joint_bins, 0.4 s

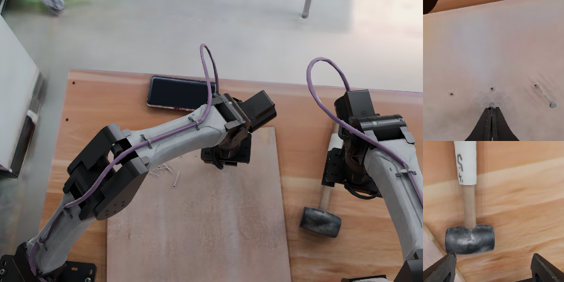R joints 12 83 63 -73 8 22, 226 -285 148, -3 -15 -99, -17 -97 15, 60. L joints -50 134 105 -60 0 -50, 290 -35 38, 1 -2 -100, 0 -100 2, 0. Camera -41 -34 1064, 34 3 -94, 9 -100 0

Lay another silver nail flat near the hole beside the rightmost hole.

128 128 128 128 129 128 172 128 128 128 128 128 128 0
